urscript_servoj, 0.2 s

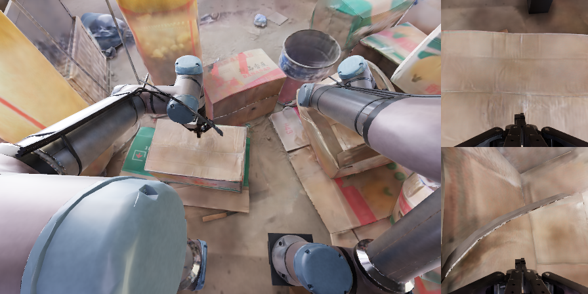R joints -95 -117 -104 -43 43 -7, 582 -628 315, 3 -74 -67, 1 67 -74, 0. L joints -91 -99 -114 -67 91 4, 447 112 283, -16 1 -99, 8 100 0, 1. Camera 82 0 945, 42 3 -91, 3 -100 -1
servoj([-1.6561, -2.0348, -1.8128, -0.7428, 0.7448, -0.1238]) # right
rq_move(254) # right
servoj([-1.5929, -1.7292, -1.9913, -1.1625, 1.5854, 0.0708]) # left
rq_move(253) # left

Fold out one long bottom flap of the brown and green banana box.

servoj([-1.6306, -1.9851, -1.8164, -0.8102, 0.7518, -0.0944]) # right
rq_move(255) # right
rq_move(254) # left
